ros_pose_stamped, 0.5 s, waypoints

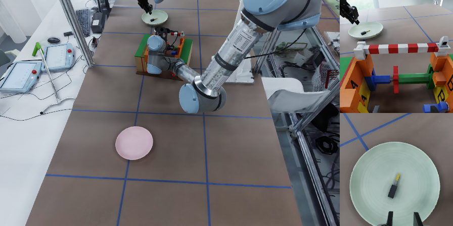R 618 -531 115, -25 -31 -92, -81 58 2, 34. L 460 -21 165, -11 -75 -65, -99 16 -3, 76. Camera 377 1112 1026, 3 -58 -82, -100 -4 0
right_pose: {position: {x: 0.6178, y: -0.5309, z: 0.1148}, orientation: {x: 0.449, y: -0.870, z: 0.083, w: 0.187}}
right_gripper: {position: 0.0341}
left_pose: {position: {x: 0.4595, y: -0.0205, z: 0.1650}, orientation: {x: 0.583, y: -0.698, z: 0.278, w: 0.309}}
left_gripper: {position: 0.0755}

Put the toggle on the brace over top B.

right_pose: {position: {x: 0.6280, y: -0.5645, z: 0.0748}, orientation: {x: 0.338, y: -0.907, z: 0.088, w: 0.236}}
right_gripper: {position: 0.0339}
left_pose: {position: {x: 0.4594, y: -0.0207, z: 0.1649}, orientation: {x: 0.584, y: -0.698, z: 0.278, w: 0.309}}
left_gripper: {position: 0.0757}
